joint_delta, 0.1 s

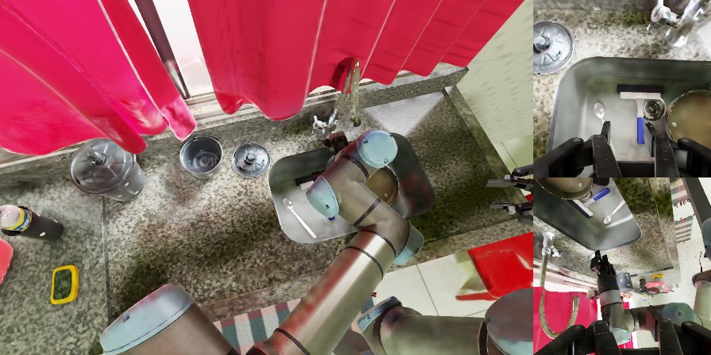R joints 15 -85 90 -36 -54 -158, 354 -512 356, 39 82 -41, -89 45 5, 45. L joints 30 -47 64 -110 -77 118, 559 -270 114, 23 6 -97, 5 -100 -5, 44. Camera 289 -16 919, 36 -9 -93, -25 -97 0

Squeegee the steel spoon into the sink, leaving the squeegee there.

done
